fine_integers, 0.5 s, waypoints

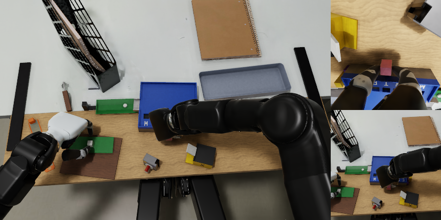R 437 38 31, 21 -10 -97, 2 100 -9, 17, tips 6 54 210, 13 88 202, -3 54 137, -25 64 135, -47 75 135. L 421 267 47, -4 -44 -90, 100 -10 1, 30, tips 7 50 190, 16 133 185, 25 88 133, 47 95 126, 69 106 120. Camera 119 51 891, 42 0 -91, -1 -100 0
43745,3785,3075,190,29276,-1425,1684,636,5428,20963,1302,8777,20203,-255,5447,13741,-2536,6365,13539,-4743,7478,13516,42056,26746,4707,20682,18720,-4772,3038,731,4956,18996,1635,13268,18491,2517,8834,13334,4699,9508,12576,6879,10637,12008

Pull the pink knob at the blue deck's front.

43635,3854,2880,192,29315,-1376,276,643,5394,20968,1303,8784,20205,-255,5447,13741,-2536,6365,13539,-4742,7478,13516,42247,27548,4927,20628,18905,-4588,3692,731,4957,18997,1640,13207,18482,2517,8834,13334,4697,9508,12572,6879,10637,12008
